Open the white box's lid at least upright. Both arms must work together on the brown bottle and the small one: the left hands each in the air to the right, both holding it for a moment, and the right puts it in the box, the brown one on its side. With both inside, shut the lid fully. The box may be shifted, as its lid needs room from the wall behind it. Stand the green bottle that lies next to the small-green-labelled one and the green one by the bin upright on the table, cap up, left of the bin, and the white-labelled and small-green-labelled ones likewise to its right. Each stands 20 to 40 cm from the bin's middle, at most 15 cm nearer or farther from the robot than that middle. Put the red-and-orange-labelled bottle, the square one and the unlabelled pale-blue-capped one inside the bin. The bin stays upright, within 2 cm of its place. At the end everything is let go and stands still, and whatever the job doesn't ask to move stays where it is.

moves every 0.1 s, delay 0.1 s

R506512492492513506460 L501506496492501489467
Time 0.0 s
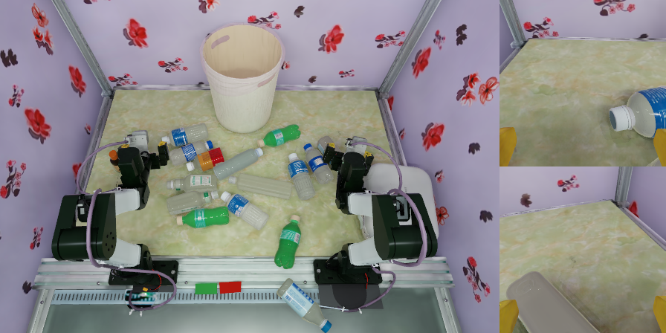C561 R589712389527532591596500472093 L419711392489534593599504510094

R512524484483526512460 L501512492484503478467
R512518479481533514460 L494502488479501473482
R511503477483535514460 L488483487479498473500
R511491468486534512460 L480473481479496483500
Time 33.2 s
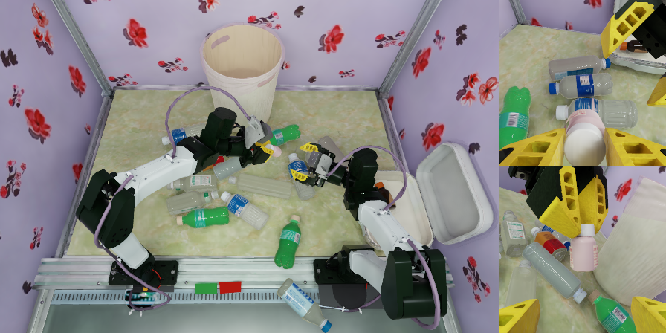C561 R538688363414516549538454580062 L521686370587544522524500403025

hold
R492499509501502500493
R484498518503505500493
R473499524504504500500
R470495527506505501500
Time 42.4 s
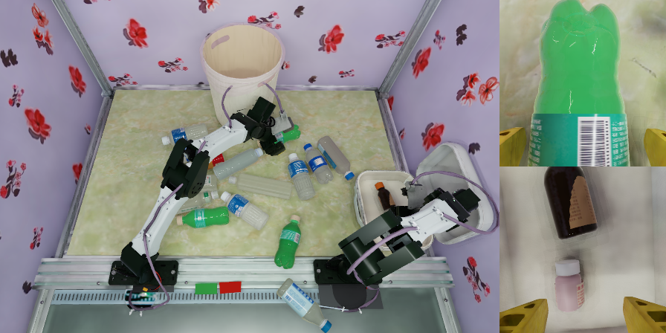C561 R622718331506594533600496493051 L532732411553579531537512408080

R535456546501541488500 L506503506502499498500
R533459552506546489500 L505499504
R532457556511548487500 L504497503
R529456553516551485500 L504497503
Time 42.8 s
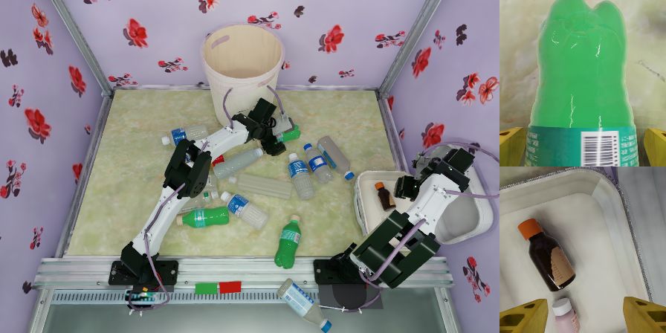C561 R628707346522593529594489467051 L533733412553579532537512408080

R527456550520552484500 L504497503
R526461541523553484500 L503498503
R526464535525552484500 L503499502
R527465530528552483500
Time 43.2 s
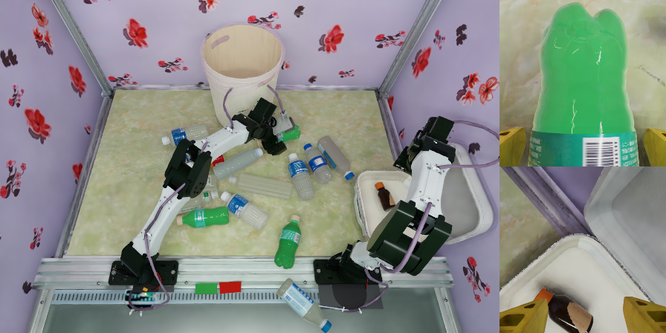C561 R632699361543587526572485432051 L533733412554578533537513408080

R526465529530550482500
R525465528532546480500
R525464528533543479500 L499502500
R531469524530536480500 L499502500
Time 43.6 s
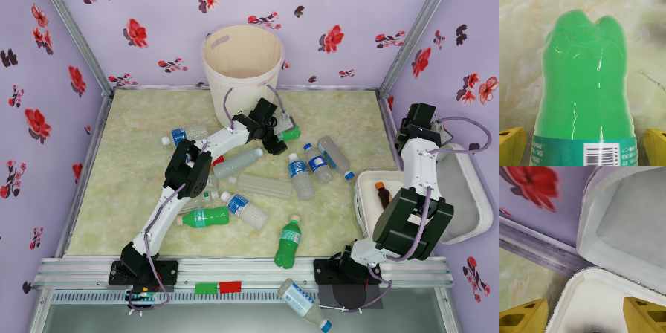C561 R636696369562576520537494407051 L534732413554577533538513408080

R537472522526529482500
R539479516519520485500
R538483512513512489500
R536484505509509491500
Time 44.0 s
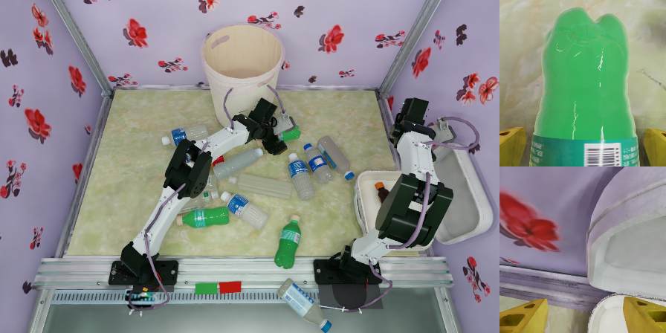C561 R643696374573566517517506402051 L534733413554577533538513408080

R533485501507508492500
R522485504505505493500
R514485506505503493500
R508484507504502494500
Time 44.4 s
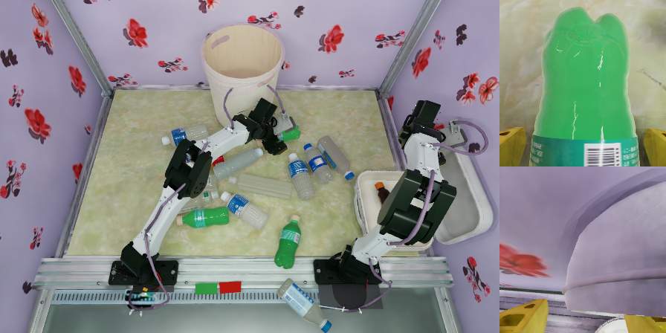C561 R650696373576564515511509401051 L534733413554577533538513408080

R507484507504502494500
R507485505504502494500
R507485505504502494500
R506486504503502495500
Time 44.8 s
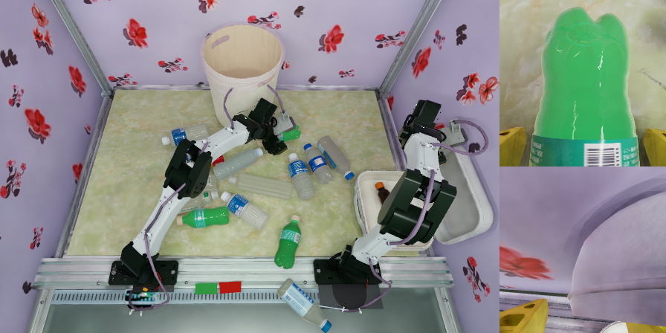C561 R651695374576563516512511401051 L534733413554577533538513408080

R505488502502503496500
R504491501501502497500
R502497499
R500502498
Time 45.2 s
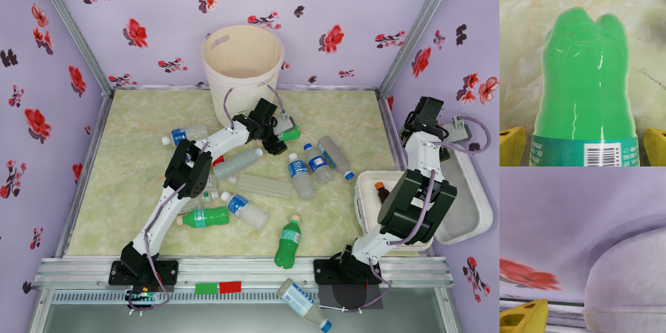C561 R652692375579559516511513401051 L534733413554577533538513408080

R499503499
R499503499
R499503499
R499502499
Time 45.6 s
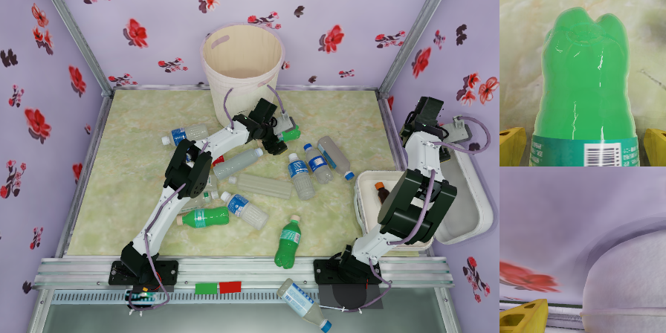C561 R653692375579559516510513401051 L534733413554577533538513408080

R499502499
R499502499
R499502499
R499502500
R499502499500500500460 L499500500500500501460
R499502499500500500460 L499500500500500501460
R500502499500500500468 L499500500500500500460
R500502499500500500488 L499500500500500500460
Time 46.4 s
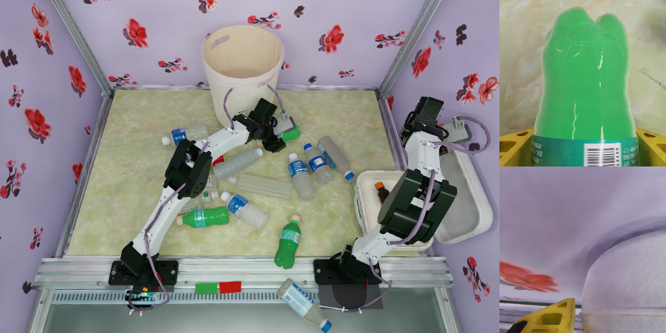C561 R653692375579559515510513401010 L534733413554577533538513408058

R499502500500500500492 L499500500500500500460
R499502500499500500492 L500500500500500500460
R499502500499500500492
L499501499
L498502498499500501490
R502498499500501499492 L497493497498500502490
R505495499501502497492 L496484495498500502490
R497490500502503487492 L495473495497500503490
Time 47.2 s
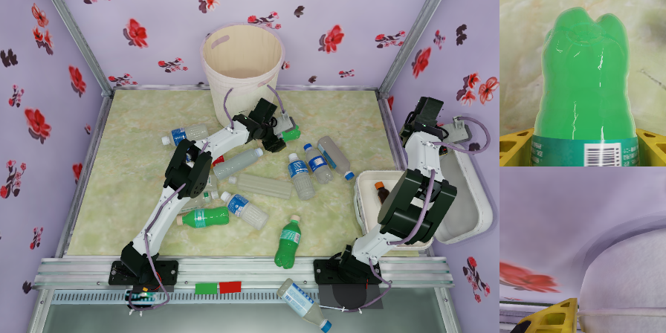C561 R653692375580559515510513401009 L534733412554578533538513408058

R490485502504504478492 L496462495498500502490
R480484500504504472492 L496452495499501502490
R474484500504503471493 L495451493499502503490
R476487500504503473493 L489454484499505507490
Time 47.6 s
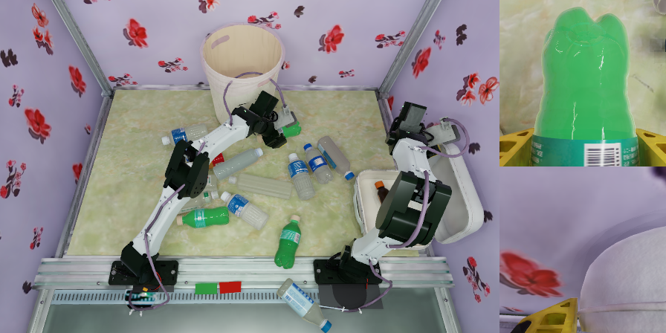C561 R648691375589543515510513401008 L533724412553579532538512408058

R479490500504502476493 L483460475499508511490
R482493499503501480493 L473476466496511516490
R484495499502501483493 L467476460496513518490
R488499499500501487493 L461465461497514516490
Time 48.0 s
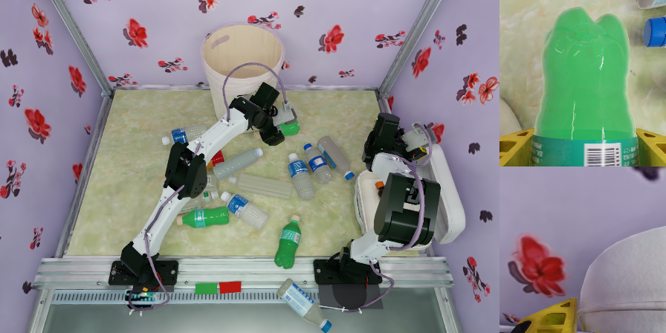C561 R640692375597521515514510401008 L529719407546585526531512406058

R489503500499501490493 L455455463498514514490
R494504500498500494493 L446453462496514513490
R497505500497500497493 L438459459493514514490
R499504500 L427467462489510513490
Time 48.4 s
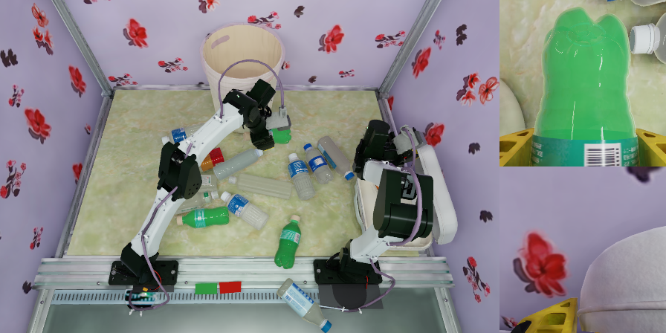C561 R637693375598512515514508401008 L519711398537591517517512402058

R499504500 L421470464487506512490
R499503500 L418471470484498508490
R499503500 L419470474483492504490
R499503500 L420472483482481499490
